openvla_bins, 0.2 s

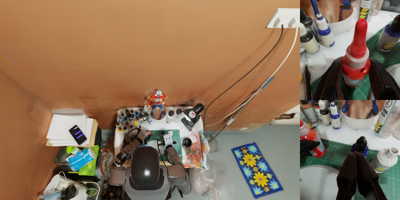R 89 244 1138, -29 -50 81, 95 -26 18, 0. L -8 231 1177, 59 -38 71, 75 58 -32, 32. Camera 1197, 1 -49 -87

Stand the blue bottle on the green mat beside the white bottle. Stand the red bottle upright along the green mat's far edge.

128 128 128 128 128 128 0 128 128 128 129 128 128 0
